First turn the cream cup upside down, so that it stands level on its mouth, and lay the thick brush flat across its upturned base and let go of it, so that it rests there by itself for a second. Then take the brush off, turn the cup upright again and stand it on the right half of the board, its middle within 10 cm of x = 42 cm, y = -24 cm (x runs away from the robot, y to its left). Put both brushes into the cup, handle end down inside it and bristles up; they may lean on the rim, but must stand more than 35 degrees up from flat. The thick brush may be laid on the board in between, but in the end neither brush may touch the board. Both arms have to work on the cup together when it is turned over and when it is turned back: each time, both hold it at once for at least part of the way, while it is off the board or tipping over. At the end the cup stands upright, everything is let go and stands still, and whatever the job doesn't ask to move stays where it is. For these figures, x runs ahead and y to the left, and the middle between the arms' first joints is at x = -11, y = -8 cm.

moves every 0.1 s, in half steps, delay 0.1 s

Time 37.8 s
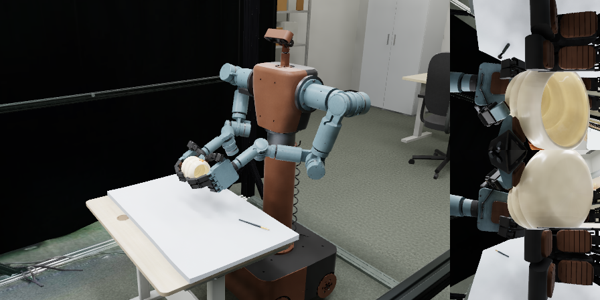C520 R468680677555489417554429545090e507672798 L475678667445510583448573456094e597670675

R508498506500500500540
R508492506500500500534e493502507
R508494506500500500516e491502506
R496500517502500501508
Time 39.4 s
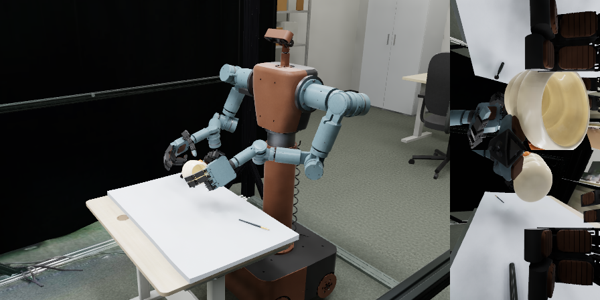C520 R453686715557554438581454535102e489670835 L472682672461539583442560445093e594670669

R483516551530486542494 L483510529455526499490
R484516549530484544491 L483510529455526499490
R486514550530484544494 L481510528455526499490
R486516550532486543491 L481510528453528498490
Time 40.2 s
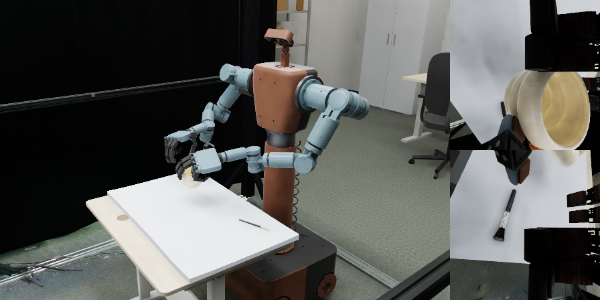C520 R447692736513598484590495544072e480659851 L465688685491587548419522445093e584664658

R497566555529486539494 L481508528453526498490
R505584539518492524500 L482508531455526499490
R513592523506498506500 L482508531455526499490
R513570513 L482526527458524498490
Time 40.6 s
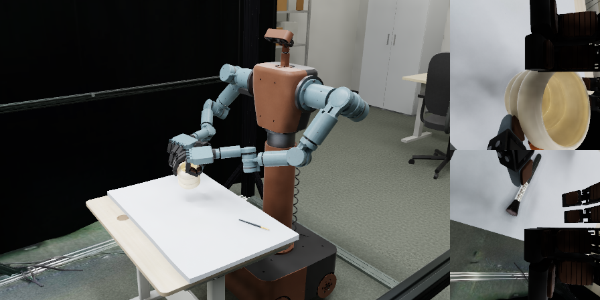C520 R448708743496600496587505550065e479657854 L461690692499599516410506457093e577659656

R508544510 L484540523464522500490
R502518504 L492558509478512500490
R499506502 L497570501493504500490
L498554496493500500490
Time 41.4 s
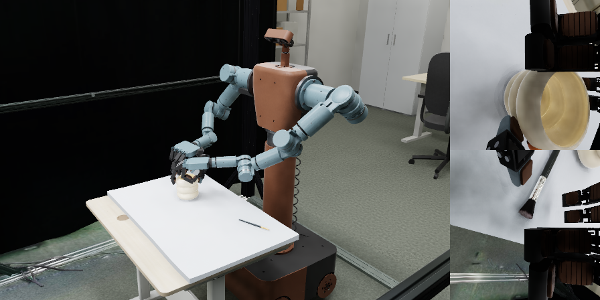C520 R450713744496600497587505550065e480659853 L460705696500600500406500466116e570651659

L512502501502500501512
L507502500502500501506
hold
hold
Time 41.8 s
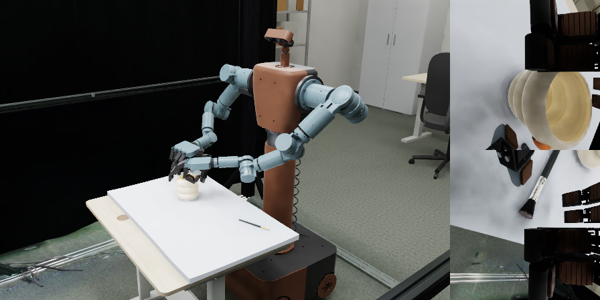C520 R450713744496600497586505550065e480659853 L462705696499600501406500466127e572653658

hold
hold
R492510497500500500490 L500486500
R484518494500498500490 L502472501
R484528494502498501485 L503440502
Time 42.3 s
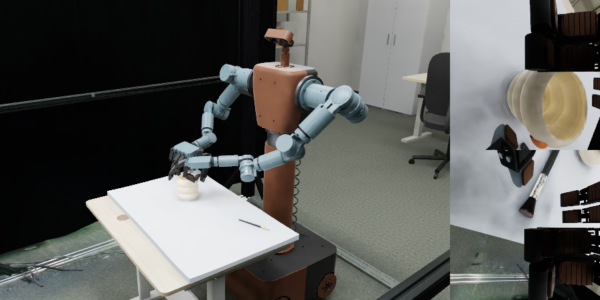C520 R448715744496600497586505550054e480659851 L462702696499600499406499466127e574655657

R487534494501498503489 L504416501
R493534496500498500488 L532422473503494502495
R496528499502500501492 L563438446502488504495
R500522500502500501488 L583478426502484504489
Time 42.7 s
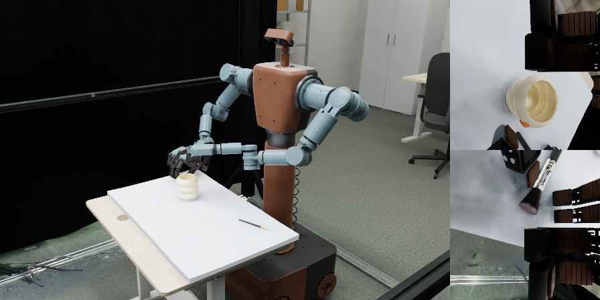C520 R446722743496600498586505551032e479660848 L469686690498600496407497463125e584663653

R501518498500500500492 L589502420501484506492
R500512500 L593518411495484504491
R500506500 L592516410494484506493
R501506503500500500486 L593516408494484506491
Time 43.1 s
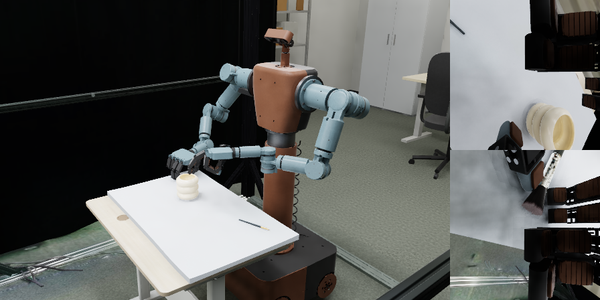C520 R446723743495600496586506551022e479661846 L487687672493600495413492452105e602670643

R501504503500500500486 L592516410494484506494
L592516410494484506490
L593518408492484504493
R502488501 L592518410492484504490
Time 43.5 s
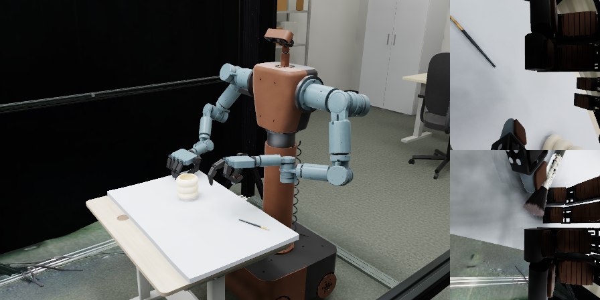C520 R445723743495600496586506550013e479660847 L507690653490599491420486442089e621669631

R502476501 L592516410492484504493
R501448496503494507500 L593518408492484504491
R501424488507490514500 L592518410492484504493
R500418478512482525500 L587532414492486504491
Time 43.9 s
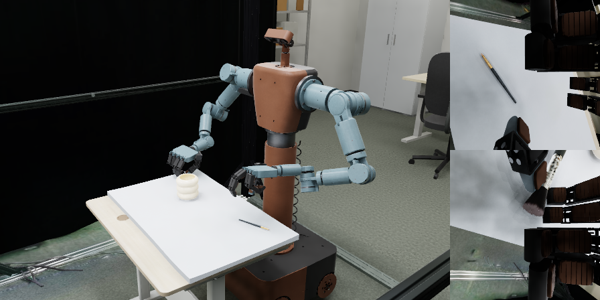C520 R446714742489599501583509555013e477658849 L526694633487598485428480433073e637663622

R501422469515474534500 L584548417492486504494
R499424468518470538500 L556572446494490501500
R499426468518470538500 L524588478
R499426466517472540500 L507566493
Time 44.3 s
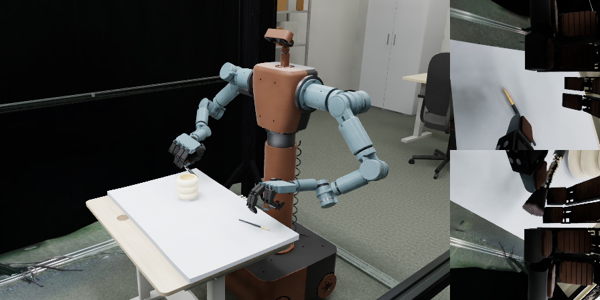C520 R447699736462592509566520573013e472653850 L537707622485597482434477429065e644660619

R500428464517472540500 L502542497
R501428462517472540500 L500518500
R501428462515472542500 L500504500
R502430458515476542500
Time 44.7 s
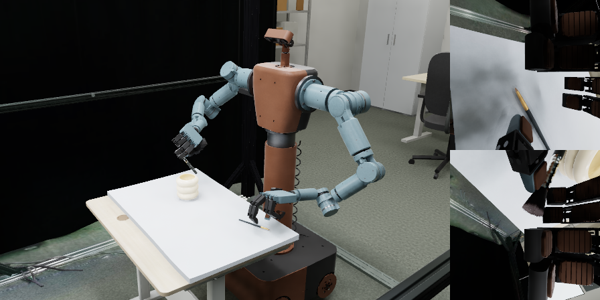C520 R447684728433573509541526588013e466649847 L538713621486597482434477429065e642662621

R501432455513478545500
R510438446509478544500
R505442443505482547500
R504452447503486543500
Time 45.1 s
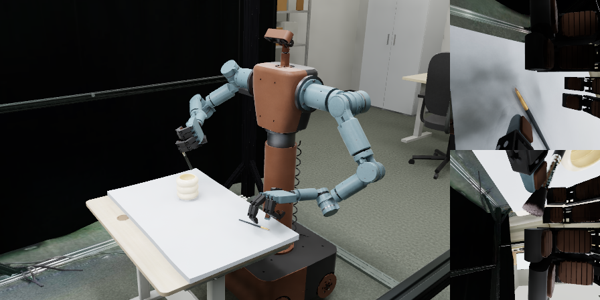C520 R447671718410544502517529594013e460645839 L538713621486597482434477429065e642662621

R503460452501490539500
R502474468501494524500
R502484479500496514500
R501492491500498507500
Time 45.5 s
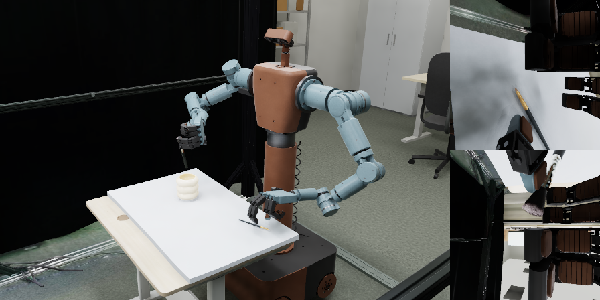C520 R447664710403525497505531595013e455641831 L538713621486597482434477429065e642662621

hold
hold
hold
hold
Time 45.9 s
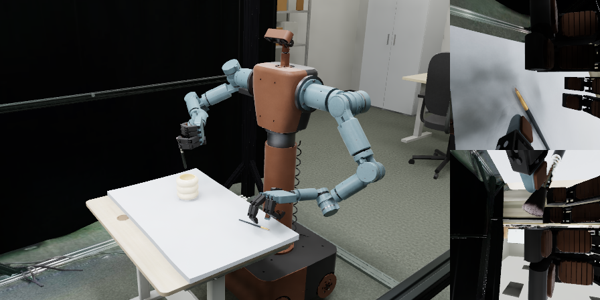C520 R447664710403524497505531595013e455641830 L538713621486597482434477429065e642662622

R502512497
R506522492
R511546483 L494510498500500500490
R518564476 L489520495500500500490
R521576473 L489524495500500500480
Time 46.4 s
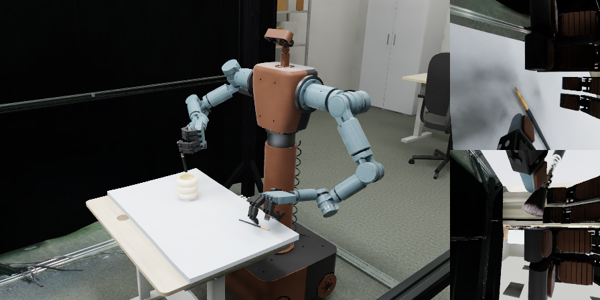C520 R450673707403524497505531595013e457645827 L537715621486597482434477429054e641663622

R522578471 L489526495499502502482
R519570475 L494528498498502499487
R517560478 L498526499498500499491
R511544483 L500522500500500500487
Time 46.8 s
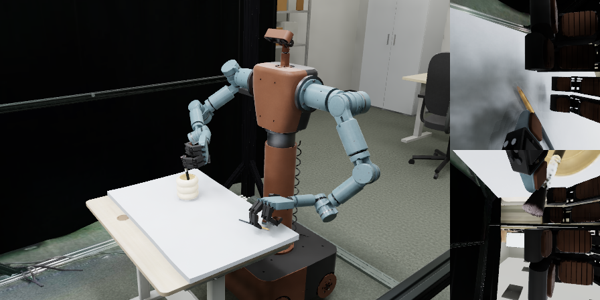C520 R453688702403524497505531595012e461650820 L535721621486597481433477430024e638665624

R511530488 L500518500500500500492
R504514493500500500518 L500512500
R501502498500500500518 L500510500
R503498499500500500526 L500508500
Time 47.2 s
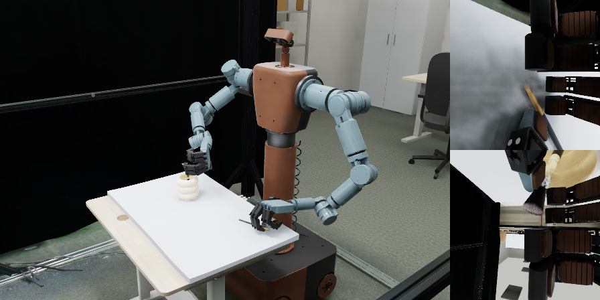C520 R454692700403524497505531595023e462652816 L535723621485597482433476430013e637666625

R504500501500500500520 L498506499
R503500499500500500509
hold
hold
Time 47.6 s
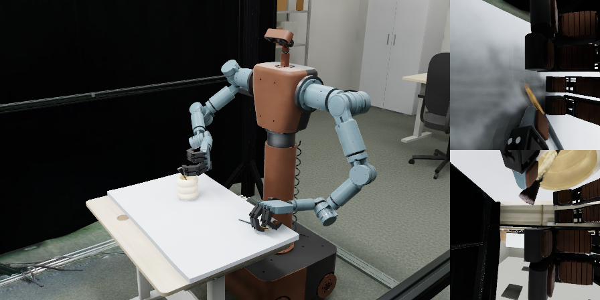C520 R454692700403524497505531595041e463652817 L535724621485597482433476430012e636666626

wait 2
R505490503 L500500500500500500494
R509480504 L501500498500500500494
R519460511500500500506
R527440518500500500506
R504442551499500494505 L501492503
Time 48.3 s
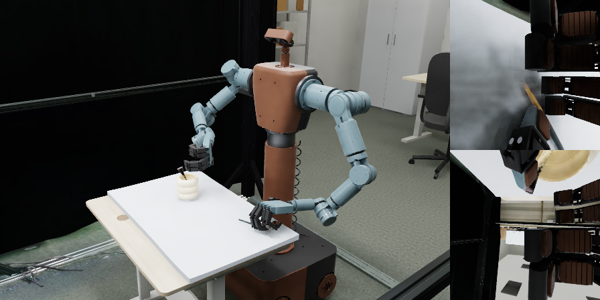C520 R458683702402521497504531595045e463653823 L535724621485597481433476430007e637666626

R479450582500500493500 L500484500
R453462596 L500474500
R446474599 L500466500
R439476599 L500464500
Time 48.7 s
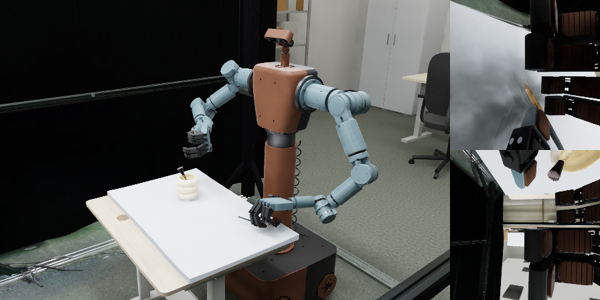C520 R451675721404527497505531595047e461646840 L535718620485597481433476430007e638665624

R438474596501500506500 L502466501
R443476585500500507500 L502480501
R451478570500500507500 L500496500
R468486548
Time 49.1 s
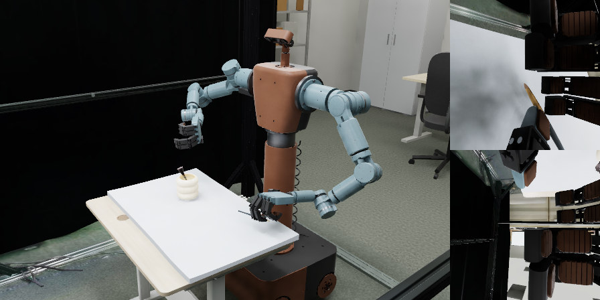C520 R441671738404526497505531595047e458630854 L535714621485597481433476430007e640663622

R477490530
R491496513
R498498503
hold
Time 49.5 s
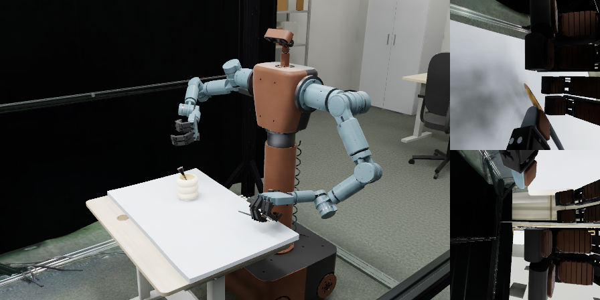C520 R438670742403524497505531595047e458625858 L535714620485597481433476430007e640663622

hold
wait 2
L497490505498504499500
L492482509497508498500
L482460517492520497500
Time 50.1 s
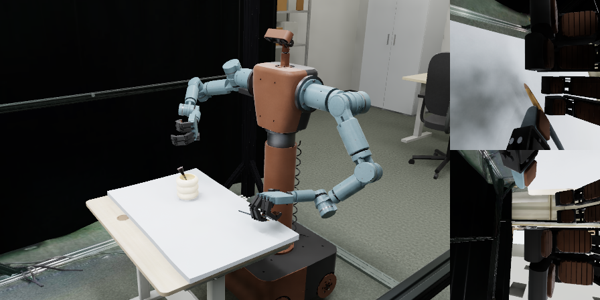C520 R438670742403524497505531595047e458625858 L534713622485597481431476432007e640661619

L473440525491530496500
L464420532487538494500
L458408537484544494500
L452408540478546497500
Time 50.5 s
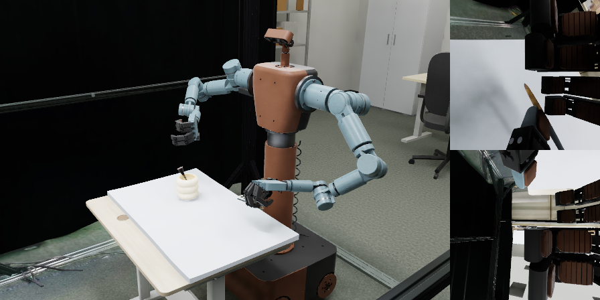C520 R438670742403524497505531595047e458625858 L527698629484596477414475456007e638652609

L447412544472544498500
L441422549466536504500
L437432554463532509500
L436446560462530513500
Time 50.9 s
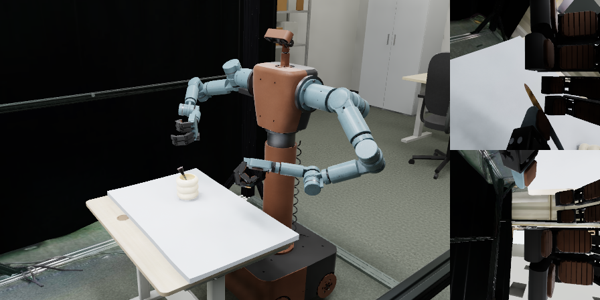C520 R438670742403524497505531595047e458625858 L516682640474588460406468489007e629644601

L433452561458526515500
L434462562457522517500
L436466563458520520500
L437474561459518521500
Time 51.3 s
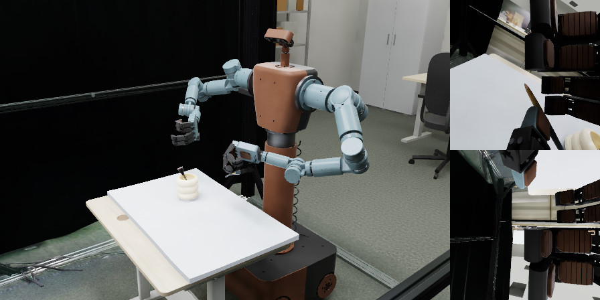C520 R438670742403524497505531595047e458625858 L502674653456567441411457518007e615644602

L437478561459516521500
L437480561458516523500
L438480564458516523500
L439480563458516523500
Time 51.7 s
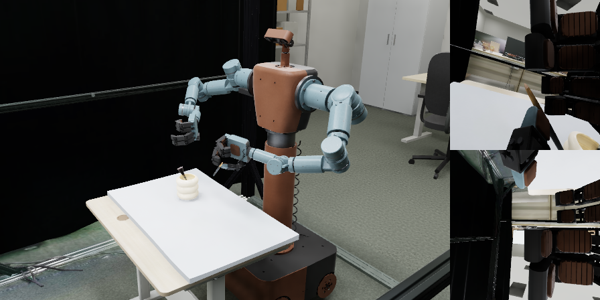C520 R438670742403524497505531595047e458625858 L489670665439538430422453542007e599644607

L439480563458516523500
L448482552462512520500
L456484545469510518500
L469490532481508511500
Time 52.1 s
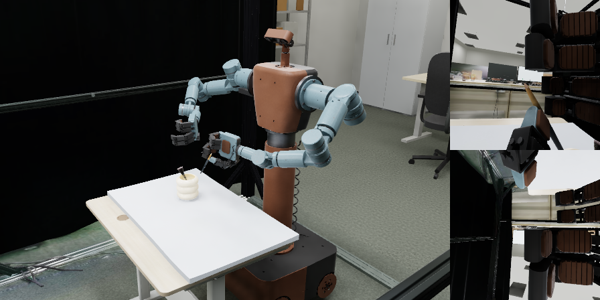C520 R438670742403524497505531595047e458625858 L478667676429508430434457561007e586641613

L481492521488506507500
L492496509493502503500
hold
hold
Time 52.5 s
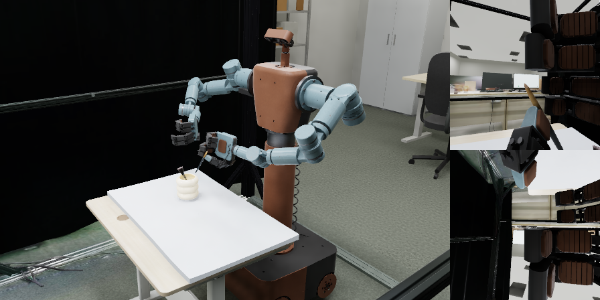C520 R438670742403524497505531595047e458625858 L475667678428503431436459565007e581640615

hold
hold
L496508507
L491518511
L482542519
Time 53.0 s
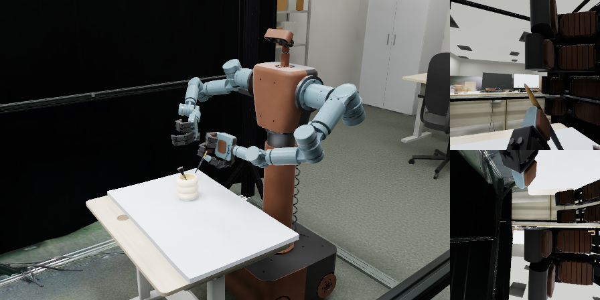C520 R438670742403524497505531595047e458625858 L474668680428502431436459565007e580641618

L477560528501498498500
L473568537
L470572538502496497500
L472564534
